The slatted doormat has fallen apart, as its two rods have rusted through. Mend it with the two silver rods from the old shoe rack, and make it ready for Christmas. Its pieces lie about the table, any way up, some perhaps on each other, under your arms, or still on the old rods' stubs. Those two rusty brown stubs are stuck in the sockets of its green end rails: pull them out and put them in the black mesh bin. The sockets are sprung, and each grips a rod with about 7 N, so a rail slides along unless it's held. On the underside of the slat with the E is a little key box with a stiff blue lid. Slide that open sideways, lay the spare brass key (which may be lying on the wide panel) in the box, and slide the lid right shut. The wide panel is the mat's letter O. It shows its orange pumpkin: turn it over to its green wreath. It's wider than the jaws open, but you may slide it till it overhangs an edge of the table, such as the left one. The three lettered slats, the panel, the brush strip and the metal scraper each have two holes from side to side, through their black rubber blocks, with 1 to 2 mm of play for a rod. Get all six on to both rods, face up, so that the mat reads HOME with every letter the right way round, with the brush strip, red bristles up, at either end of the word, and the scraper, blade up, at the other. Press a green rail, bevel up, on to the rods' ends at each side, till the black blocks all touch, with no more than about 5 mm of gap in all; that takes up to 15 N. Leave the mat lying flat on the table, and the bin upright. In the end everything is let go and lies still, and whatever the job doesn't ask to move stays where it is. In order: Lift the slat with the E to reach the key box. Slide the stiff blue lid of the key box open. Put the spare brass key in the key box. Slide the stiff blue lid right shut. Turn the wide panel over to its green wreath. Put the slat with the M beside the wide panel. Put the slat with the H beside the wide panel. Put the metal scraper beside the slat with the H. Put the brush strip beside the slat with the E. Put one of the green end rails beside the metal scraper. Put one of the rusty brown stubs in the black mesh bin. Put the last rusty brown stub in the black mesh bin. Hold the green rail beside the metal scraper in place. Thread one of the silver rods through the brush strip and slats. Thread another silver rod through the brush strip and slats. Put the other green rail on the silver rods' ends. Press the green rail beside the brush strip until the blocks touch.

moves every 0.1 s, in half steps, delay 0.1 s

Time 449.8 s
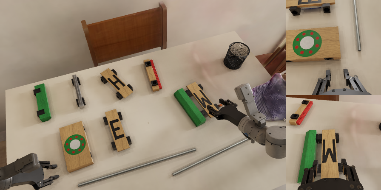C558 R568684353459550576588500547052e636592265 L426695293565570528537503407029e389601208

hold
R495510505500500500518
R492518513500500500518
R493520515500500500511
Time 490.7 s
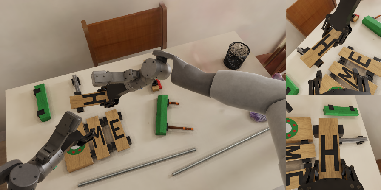C558 R460673352426567501477473594046e576607311 L452664325531552579584524451068e390590216

R489486482508480501490 L487488506506514503500
R491490482506480499490 L487488504504514503500
R489490484504482499490 L487488504503512505500e497508483
R490490486504486501490 L489490506505508505500e498510487
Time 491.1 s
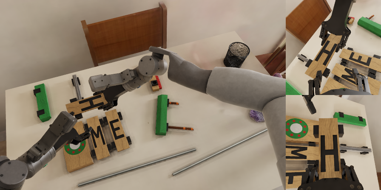C558 R458671348426567494464469588046e574606311 L451662326538550578578528444068e390590213

R492492488504486501490 L491492505504508503500
R494492489504486501490 L493492503502510502500
R492492490504488501490 L489490504504508503500
R493492491504490501490 L491492505504506503500
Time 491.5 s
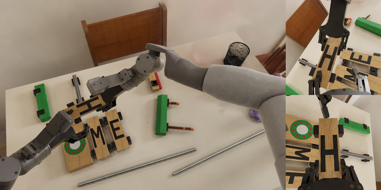C558 R457669344427567487454467582046e571605312 L450660326543549575572532438068e389590212

R493494491504490501490 L491494503502506500500
R495494491502492500490 L493494503502506500500
R495494493502494500490 L491496503502504502500
R495494495502494500490 L493496503502504502500
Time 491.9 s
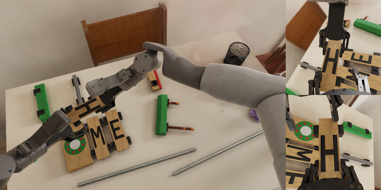C558 R456668342428568484449465579046e569604312 L449658327546548574569533436068e389590211

R495496493502492500490 L493496503502504502500
R495496493502492500490 L493496503502504502500
R495494493502492500490 L496496501502506502500
R495494493502492500490 L496496501502506502500
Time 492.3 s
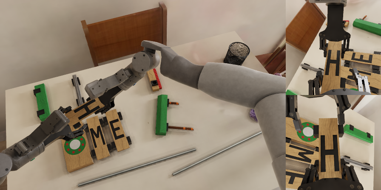C558 R455668341429568481445464575046e568604312 L448658327548548573566535434068e389590211

R495494495502494500490 L493496503502504500500
R495494495502494500490 L495496503502506500500
R495494493502492500490 L496496501502506502500
R495496493502492500490 L494496501502504502500
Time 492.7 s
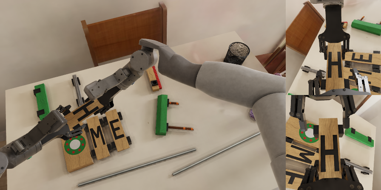C558 R454667339431568477440463571046e566603312 L448656327551547572563537431068e389590211

R497496495 L496496501
R498498498 L496498501
R498498500
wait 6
L504516513
L506526521
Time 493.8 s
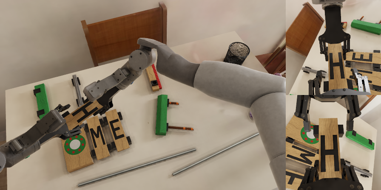C558 R454666339431568476438462569046e565603312 L447656328552547571561538431068e389590212

L508524514
L506520511
L508518514
L508516514
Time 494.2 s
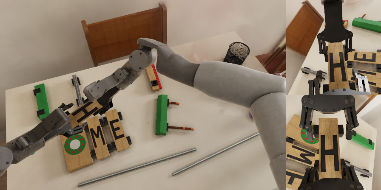C558 R454666339431568476438462569046e565603312 L448661331552547571561538431068e390590217

L507512509
L507510509
L507510509
L507512509
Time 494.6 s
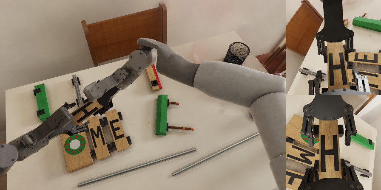C558 R454666339431568476438462569046e565603312 L449663333552547571561538430068e391591220

L505512509
L505508507
L504502503
hold
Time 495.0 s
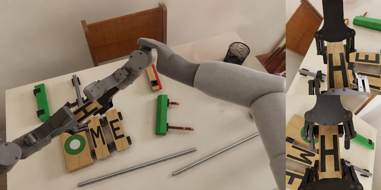C558 R454666339431568476438462569046e565603312 L450665335552548571561538430068e391591222

hold
hold
L502500500500500500460
L502500500500502500460
L502500500500502500460
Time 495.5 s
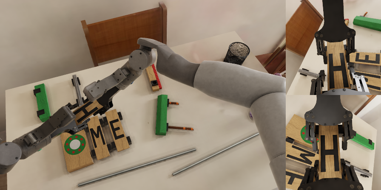C558 R454666339431568476439462569046e565603312 L450665335552547571561538430051e391591222

L502500500500500500460
L502500500500500500460
L500500500500500500460
hold
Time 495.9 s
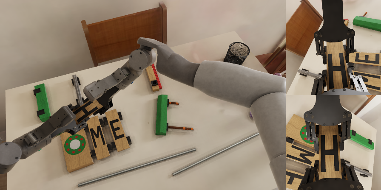C558 R454666339431568476439462569046e565603312 L450665335552547571561538430046e391591222

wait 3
R500500498500500500521
R500500498502500500521
R500500500502500500518
R503502505
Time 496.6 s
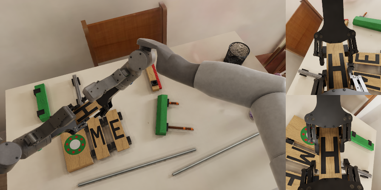C558 R453666338431568476439462569064e565603312 L450665335552547571561538430046e391591223

R503502505
hold
hold
R506490501
